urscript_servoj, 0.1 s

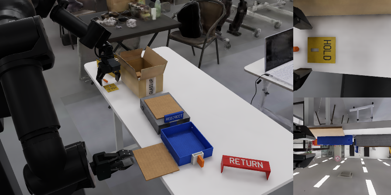R joints -9 -49 89 -109 -2 60 -85, 259 -234 53, 100 -5 1, -1 0 100, 31. L joints -57 65 -92 -104 6 43 -48, 370 347 16, 0 0 -100, -100 -9 0, 85. Camera 39 -869 761, 34 75 -56, 91 -42 0
servoj([-0.1614, -0.8571, 1.5466, -1.9017, -0.0381, 1.0399, -1.4912]) # right
rq_move(181) # right
servoj([-1.0025, 1.1330, -1.5985, -1.8163, 0.0990, 0.7590, -0.8353]) # left
rq_move(52) # left

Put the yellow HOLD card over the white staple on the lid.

rq_move(183) # right
servoj([-0.9887, 1.1187, -1.6007, -1.7917, 0.1042, 0.7467, -0.8219]) # left
rq_move(50) # left
